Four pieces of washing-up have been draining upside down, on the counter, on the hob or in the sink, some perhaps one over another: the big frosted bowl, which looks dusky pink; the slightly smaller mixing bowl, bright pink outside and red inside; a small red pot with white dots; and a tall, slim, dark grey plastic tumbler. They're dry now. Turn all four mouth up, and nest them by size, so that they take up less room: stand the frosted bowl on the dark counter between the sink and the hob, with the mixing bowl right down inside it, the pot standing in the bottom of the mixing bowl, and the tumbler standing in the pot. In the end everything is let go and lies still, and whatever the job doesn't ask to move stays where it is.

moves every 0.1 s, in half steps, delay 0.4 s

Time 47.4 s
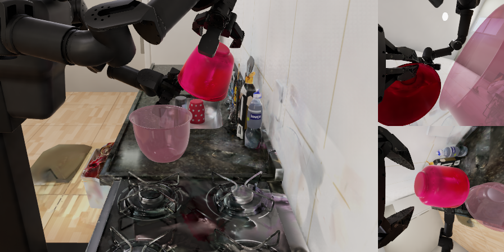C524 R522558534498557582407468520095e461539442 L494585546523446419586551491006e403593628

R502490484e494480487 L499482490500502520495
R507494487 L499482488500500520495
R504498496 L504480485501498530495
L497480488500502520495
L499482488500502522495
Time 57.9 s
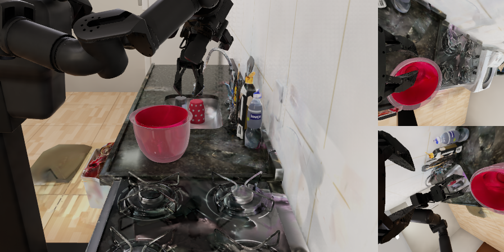C524 R514556535495543590412455517090e457544434 L499608540493576436402484492041e438568627

R492504505 L495506531498488498500
R490504505504502504500 L493506531498488500500
R492502505 L495506525500490500500
R494506501502500504493e497502494 L494506523500490500500
R492504503502500504493e497500494 L493506527498490500500
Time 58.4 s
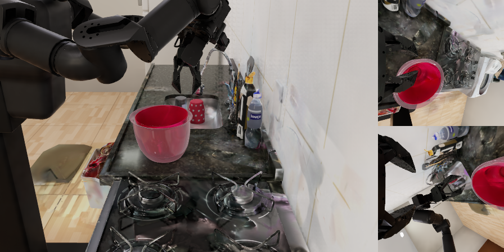C524 R513556536495540592414452516084e457546433 L498608547500575434403485483042e432568632

R494504503502502504495 L496508533498488498500
R492502505504500504500 L495508531498486498500
R492504505505500506500 L491508531498488500500
R492504505503500506500 L492508533500488500500
R494504505 L496506523500492500500
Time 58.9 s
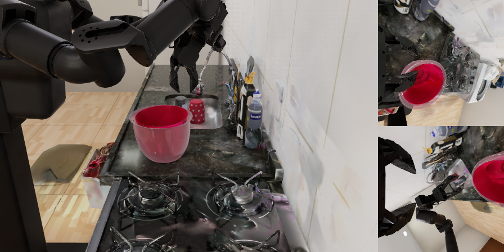C524 R511557537494537593415449515079e456548432 L497609553507574433404486474042e425569637

R495502507502500504493 L494506521500492500510
R491502507504500504493 L495506527498488500510
R491504507503500506495 L494508533498488500507
R491504507503502506500 L494508533498488498500
R493502507504502504500 L493510531500488498500
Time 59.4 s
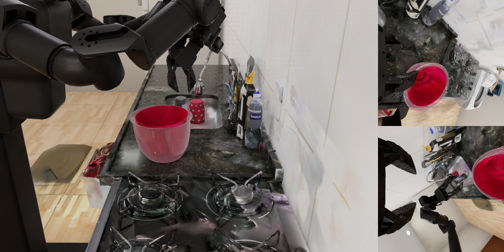C524 R509557538494535594417446514077e456550432 L495610560514573433407486466043e417569641

R491504507505500506500 L492510533500488500500
R494504503 L492506523500492502500
R494504503502500504494 L494508523500490500508e476504505
R492502505502500504494 L497508525498488500508e470506505
R493502507503500506495e498500496 L493510529498488500506
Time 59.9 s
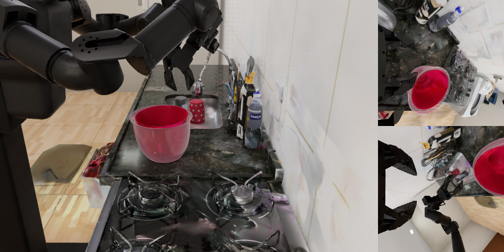C524 R507557540494532595419443514071e455552432 L494612567522571433411487456050e408568644

R493502507 L495510531500488500500
R496506502500502504500 L493510531500488500500
R494502505 L493510531498488500500
R494502503502500504500 L492508521498492502500
R494502505502500504493 L494508519500492502508
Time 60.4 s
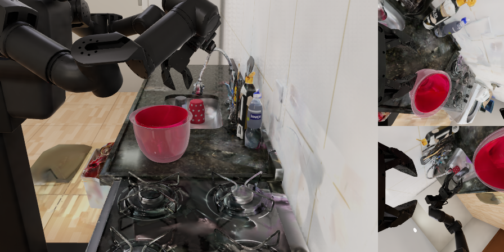C524 R506557541492529595421440512066e455554431 L494613573529570435416487448058e401568646

R494502505503502506493 L497508525500490500508
R493502507503502506495 L495510529498488500506
R493502507503500506500 L495510531498486500500
R493502507 L495510529500488500500
R493502507503500506500 L497510528500488500500
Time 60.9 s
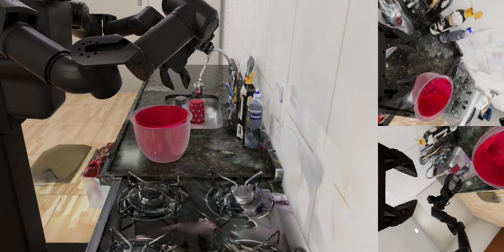C524 R504558542493528596423437512063e454555431 L493615579535570437421486441061e395568647

R494502505 L498508520498490500500
R495502507500500504493 L496508521498492500507
R493502507500502504493 L497508526500490500507
R493502507503500506495 L497508528500488502506
R493502507503500506500 L497510528500488502500
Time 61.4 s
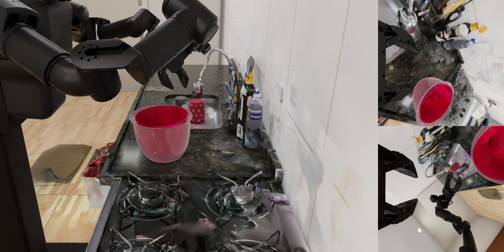C524 R503558543492526596426434512059e454556431 L492617586541569441427486433065e388572645

R495502507503500506500 L499508528500488500500
R493502507503500506500 L497510528500486500500
R495500507 L498506520500490500500
R495502507500500504493 L498508520498492502507
R493500507503500506493 L499508528500490502507
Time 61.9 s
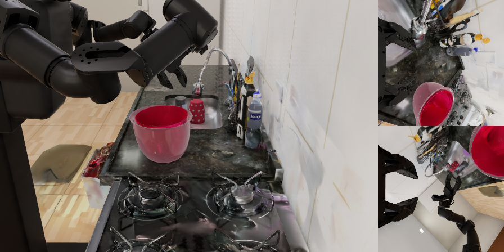C524 R502558545492525597428431512053e454557432 L491619592546569445434485426072e384575644

R493502507503500506495 L500512532500486502506
R495502507501502506500 L499512530500486500500
R493500507 L499510528500488502500
R493502507502500504500 L497510530500488502500
R495502507 L500506522500492500500
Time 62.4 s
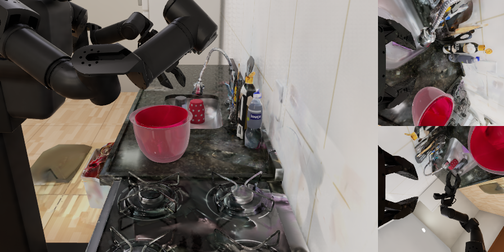C524 R500558546492523597431428511048e453559432 L491621598551569449441485421077e380577642

R495502507501500506493 L500510522500490502507
R493500507501500506493 L501510528500488502508
R495502507501500506495 L501508530498488502506
R493504507 L502510532500488502500
R495504507501500506500 L501512530500488502500
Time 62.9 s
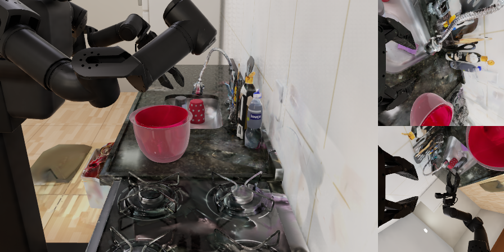C524 R499558547492522597434426512046e453560432 L491624605555570455449485415079e377580640

R493504507501500506500 L501512530500488502500
R495504507 L501508524500490500500
R495504507500500504500 L503506524500490500507
R495502507501500506500 L501510526500488502507
R495502507501500506500 L503510530500488504506
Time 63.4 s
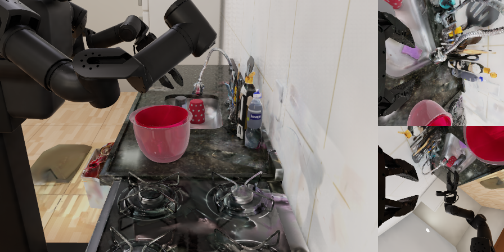C524 R498558548492521597437423512041e453560432 L491626612558571460458484411086e376582638

R495502507499500506500 L505508530500488502500
R495504507499500506500 L505508530500488502500
R495502507501500506500 L503510528500488502500
R495500507 L504506522500490500500
R497502506500500504500 L502506522500490502500
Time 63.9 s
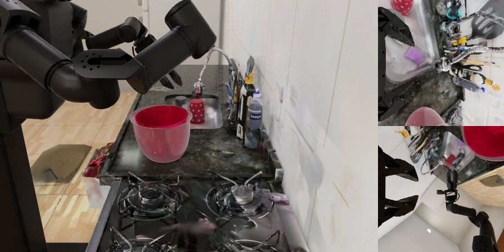C524 R497558549491521597440421512041e453561433 L492629618560572466467484407093e376584636

R495504507501500506500 L503508528500490502500
R495504507499500506500 L507508527500488502500e502496504
R495504507499500506500 L505512530502488502500e502496504
R495500507 L503510532502488502500
R497500506500500504500 L501512530500488504500
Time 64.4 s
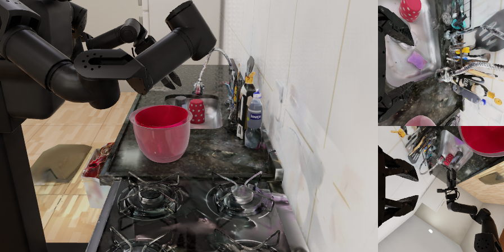C524 R496558550491521597444418512041e453561433 L492632624562574473476484404094e376586635

R497500506 L504508520500492502500
R497502506501500506500 L506506519500492502500
R497500506501502506500 L504512522500490504500e507496505
R497502506499502506500 L507512525500488504500e507494507
R492504505 L503514530500488504500
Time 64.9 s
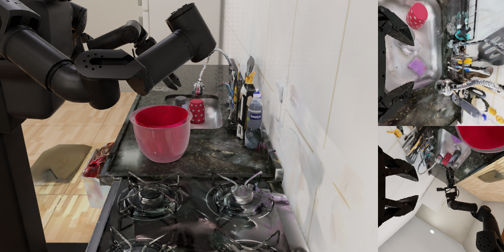C524 R495558551490521597447416513041e453561434 L493634631563575480486485402094e377587635

R496504504498500504500 L505514526500490504500
R496500504499500506500 L505512524500490504500
R498500504 L504508516500492502500
R498500504500500504500 L506510517500492502500e505494506
R497500506 L506514521500490504500e507490509
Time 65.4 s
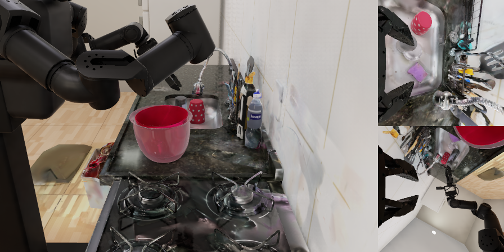C524 R494558552490521597451414514041e453562434 L494637638562577487496486401094e379587635

R497500506498500504500 L503514530502488504500
R495500507499500506500 L505514526500490504500
R497500506 L507514523500490504500
R497502506501500506500 L507512523500488504500
R497500506 L506508515500492502500e507490509
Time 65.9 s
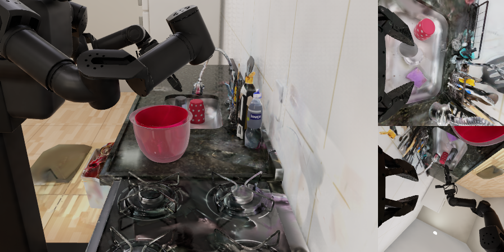C524 R494558553490521597454412515041e453562434 L495640643561579493506487401094e382587635

R497502506498500504500 L508510515500492502500e506484513
R497500506 L501516526503490506500
R497500506498500504500 L503518524501490506500
R495500507499500506500 L509512525500490504500
R495500507 L509514523500490504500
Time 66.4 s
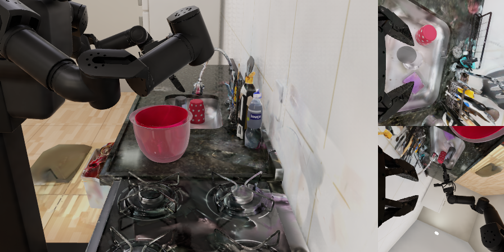C524 R493558554489521597458410515041e454562434 L497642649560580499515488402094e385587635

R497500506500500504500 L508514521500490504500e519492506
R496498504 L506510515500492504500e511488509
R497500506498500504500 L504508522502492504500
R495500507499500506500 L509510523500492504500
R495500507 L509512523500490504500
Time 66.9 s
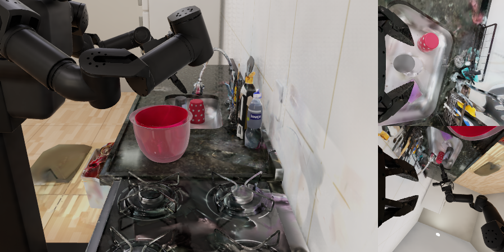C524 R493558555489522597462409516041e454561435 L498646655556583506525490404094e389587636

R495500507500500504500 L509512527502488504500
R495500507499500506500 L509514523500490504500
R495502507499500506500 L508514521500490504500e521492506
R497500506 L506508515500492504500e513490507
R497500506500500504500 L504508520500492504500
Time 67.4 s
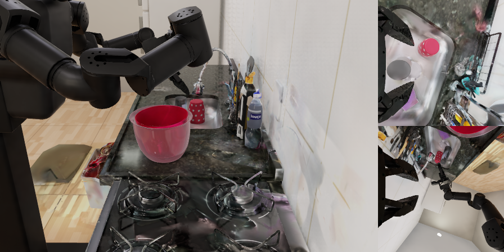C524 R492558556489522597465408517041e454561435 L500649661552585512533493406094e393586637

R495500507 L509512523502490504500
R495502507498500504500 L509512525502490504500
R493502507499498506500 L508512517500492502500
R495500507 L508510519500492502500
R497500506500500504500 L506512515500492504500
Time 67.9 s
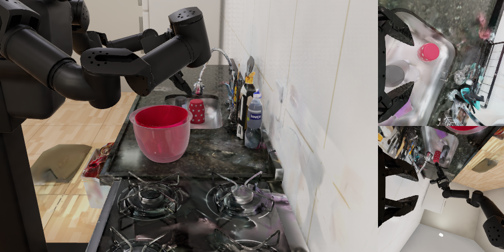C524 R491558557488522597469407518041e454561435 L501652667548586517541495409094e397585637

R497500506 L507508513500492502500
R494502505 L507508511500494502500
R496502502498500502500 L503506508
R496502504 L505506506500498500500
R499502506 L505508508500496500500
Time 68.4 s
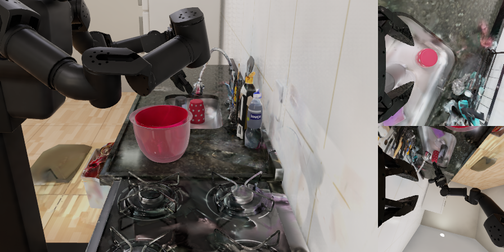C524 R491558558488522597473406518041e454561436 L503655672544587522548497412094e402585636

R497502506 L505510506
R497502506 L505508506498498502500
R497502506 L505506506
R497502508 L505504508500498502500
R497504506 L503504508502496502500
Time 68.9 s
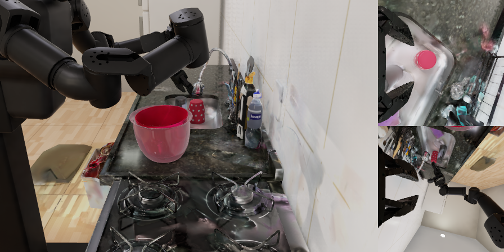C524 R490558559488523597474405519041e454561436 L504657674543587524551498414094e405585635

R497504506 L503504508
R497504506 L504508504
R497504506500500502500 L505508506500498500500
R497504506 L503506506
R495504507 L503506506500496500500
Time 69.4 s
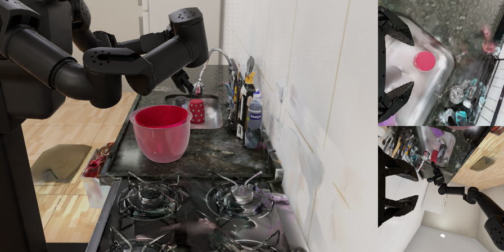C524 R490558560488523597474405519041e454561436 L504659676541588525553499415094e407585635

R495502507 L504506504
R497504506 L504506504
R496502504 L502504502
R498502504
R498504502
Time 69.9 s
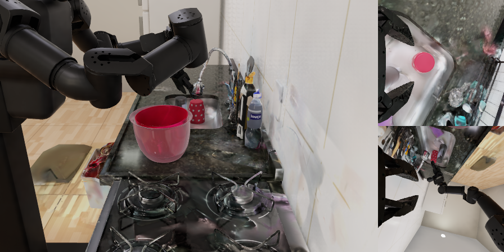C524 R490558561488523597474405519041e454562437 L505660678540588526555499416094e409585634

R498504502
hold
hold
hold
hold
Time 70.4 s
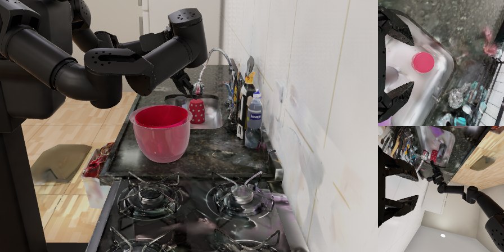C524 R490558561488523597474405519041e455562437 L505661678540588526555499417094e410585634

L511526509500496502500
L522552520500494502500
L525558511
L523554512498496500500
L524554514498494500500
L519540504
L514522498
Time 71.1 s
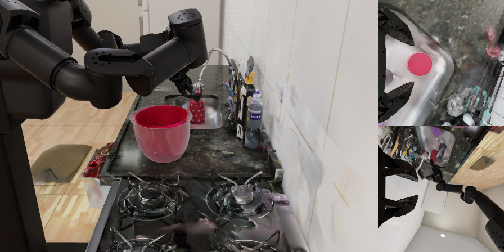C524 R490559561488523597475405519041e455562437 L508668681539588527557500418094e415584632

L508508501500498500460
L504504496500498500460
L504502496500500500460
L498500498500500500460e506500495
L500498496498500500460
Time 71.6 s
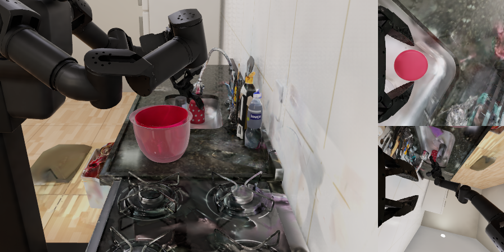C524 R490559561488523597475405519041e455562437 L512677684538588528560500420092e426581628

L504498496498500500460e506498497
L502486496
L503472494
L502444496497500492490
L495424494495502489490
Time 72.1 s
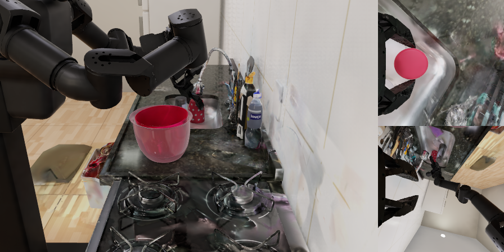C524 R490559561488523597475405519041e455562437 L512677685537588528560500420084e426581628

L491416487490504481490
L485418477483504474490
L479424474481504472490
L479424476483506472490
L479426472481506472490
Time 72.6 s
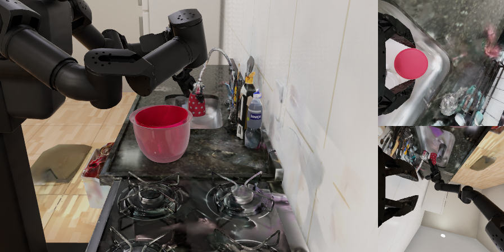C524 R490559561488523597475405519041e455562437 L513664681543587523559492419084e418582632

L479426470481506472490
L480428464479506474490
L480430460479506474490
L479428458477506474490
L477432454477508476490
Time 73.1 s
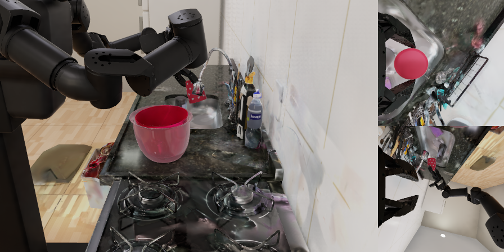C524 R490559561488523597475405519041e455562437 L510643672566575505548463421084e399586635

L481430452477508474490
L480432448477508476490
L478434446477510476490
L480432446477510476490e463506492
L478436444476510479490e461502492
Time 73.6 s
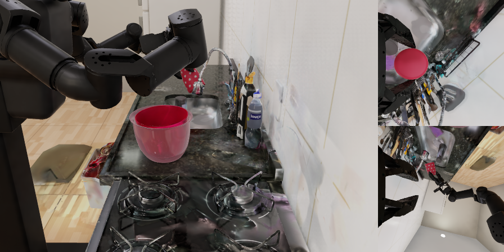C524 R490559561488523597475405519041e455562437 L506624659581556485530437428084e388590633

L475442440478512480490
L477440436476512481490
L477438436476512479490
L477440436477512478490e470508483
L476440432476512481490e468506485
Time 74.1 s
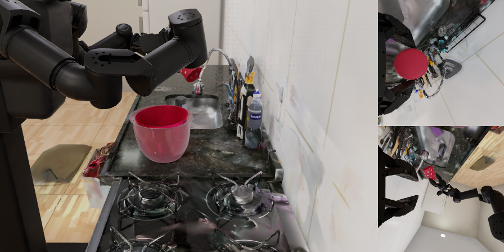C524 R490559561488523597475405519041e455562437 L501605644588532466508418443084e380593630

L476450426476514485490
L476450426476514483490
L476444424478516480490
L477444422476516481490e485514475
L479440422476516481490e485514473
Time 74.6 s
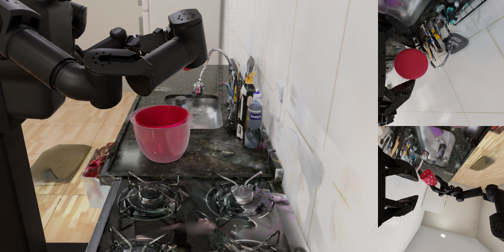C524 R490559561488523597475405519041e455562437 L496588626587506451485408463084e375596625

L475450420478516484490
L475446422476514483490
L477442422476514481490
L478438424478514480490
L478436428478514482490
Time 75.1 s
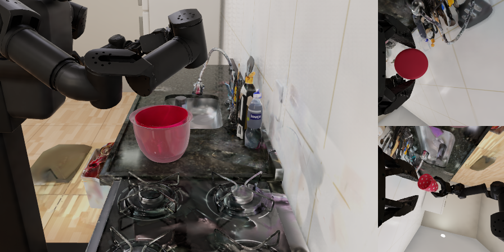C524 R490559561488523597475405519041e455562437 L490573607578479441466407487084e373601618

L484440445487508489490e489502489
L488442463496504496490e481490510
L490470479
L495494490
hold
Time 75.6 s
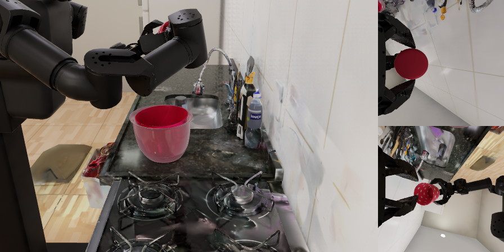C524 R490559561488523597475405519041e455562437 L485558589566456439451413510084e373606608

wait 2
R497500512
R494502523
R491504529
R491506529
R494504519
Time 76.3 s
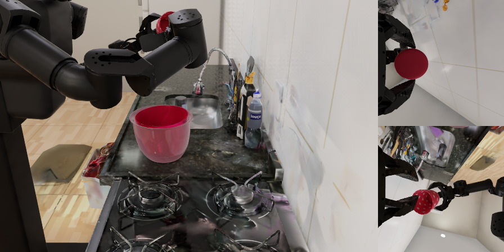C524 R490559562488523597475405519041e455562437 L484552585565455439451414511084e371605609

R494502519 Le491492509
R495502525 Le489492511
R491504529
R492504523
R494504521
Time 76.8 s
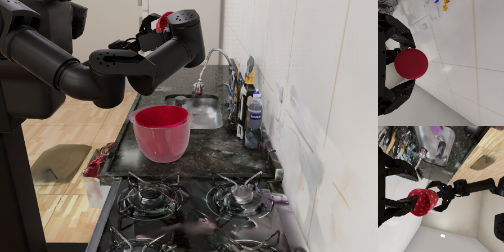C524 R488560568487522597475405519041e456563441 L484552585565455439451414511084e371605609

R494504523
R496502515500500500460
R498502504500500500460
R500500500500502500470
R500500500500500500490
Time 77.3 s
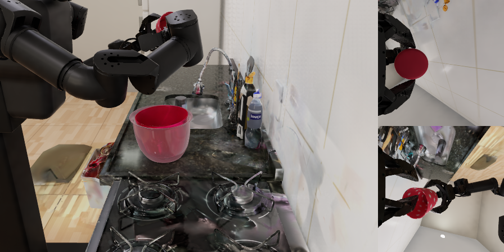C524 R487560573487522597475405519041e456564444 L483552585565455439451414511084e370604610

hold
hold
hold
L500500500500500500514
L500500500500500500511
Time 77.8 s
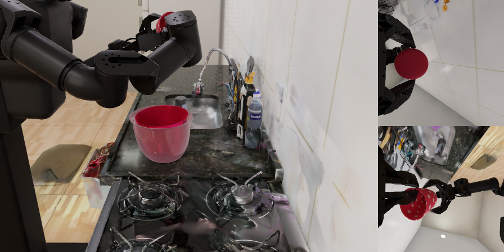C524 R486561575488522597475405519005e456565445 L484552585565455439451414511084e370604610

L500500500500500500509
L500500500500498500506
hold
Le497496506
Le497496508
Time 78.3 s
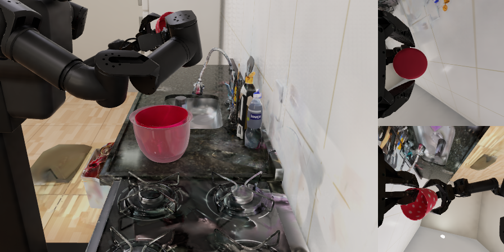C524 R486561575487523597475405519004e456564445 L483552585565455439451414511090e370604610

hold
R503498490 L495506507
R506498477496502500497 L487510513
R511498469 L484512522
R508496477498502498497 L488510517
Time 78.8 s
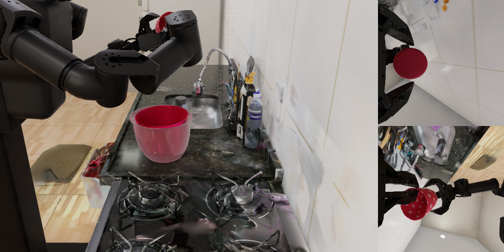C524 R486561575487523597475405519004e456564445 L483552585565455439451414511095e369604611

R504504477494502497497 L492508515
R499508474489500495497 L492506515
R501510470487502495497 L492508515
R501510470487502495497 L490508515
R499510472488502497497 L490508515e485490510
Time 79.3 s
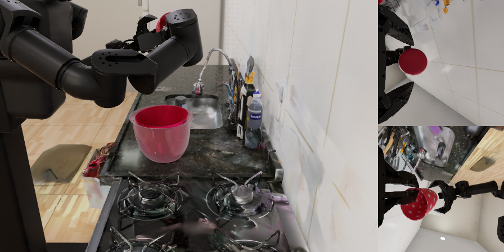C524 R487561570488526596474406522004e456563442 L480554587565455439451414511095e367603611

R500508480490502497497 L493506513e487488511
R500508480490502497497 L495506511
R499512474488502497497 L495504511
R501512470487502495497 L495504509
R501512470485500496497 L495504509
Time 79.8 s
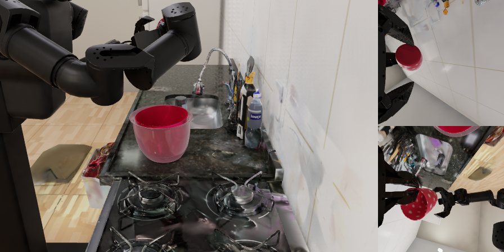C524 R486564563490536593471410532004e455560437 L478556590565455439451414511095e365602611

R501512472485500496497 L495504511
R501512474485502494497 L499502508
R499512472485500494497 L501500506
R499512472485500496497 L500500504
R501512472485500496497 L500500504
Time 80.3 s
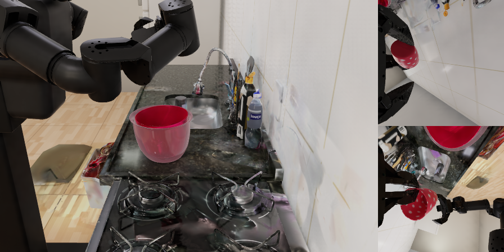C524 R486567557492547588468415543004e455556433 L476557591565455439451414511095e363601611

R500508478489500495497 L500500504
R500508478487500495497
R499512474483500494497 Le495492511
R499512472483500492497 Le495492511
R497512474483498494497 L500502496
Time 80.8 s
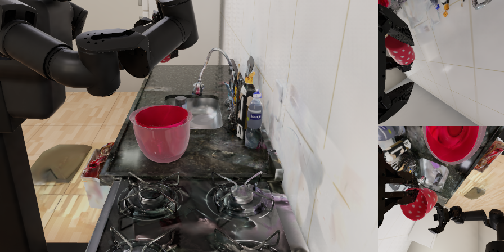C524 R485570551494559581464423553004e455552431 L476557592565455439451414511095e363601612

R499514474481498494497
R501512474481498492497
R497512474481498492497
R498510478485498494497
R500510478485498494497
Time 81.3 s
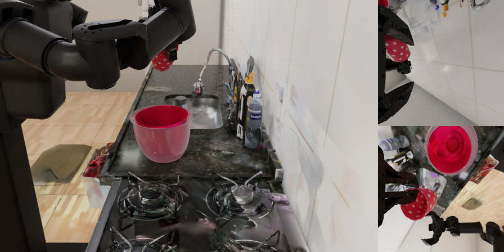C524 R485574544497570571460434563004e455547430 L476558592566455439451414511095e362600612

R499512474481498494497
R497512472479496492497
R498508484485496494497
R498508486485496494497
R498512478481496494497
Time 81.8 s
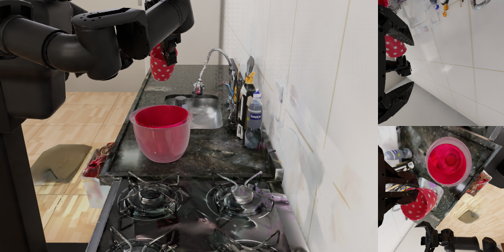C524 R484577538501581559455448572004e456542430 L476557592566455439451414511095e362600613

R498512478481496492497
R498508486487498495497
R497506488487496495497
R498510484483496494497
R498510486483496494497
